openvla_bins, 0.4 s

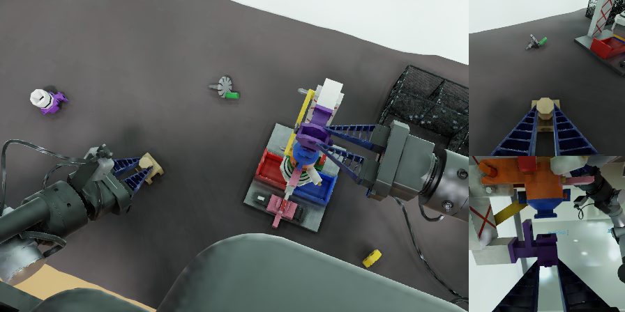R 135 -26 688, -92 -34 19, -38 87 -30, 26. L -172 17 888, 67 -44 60, 67 70 -24, 22. Camera 892, 0 -33 -95

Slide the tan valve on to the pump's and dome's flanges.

129 128 128 128 128 128 97 128 127 123 128 128 128 28
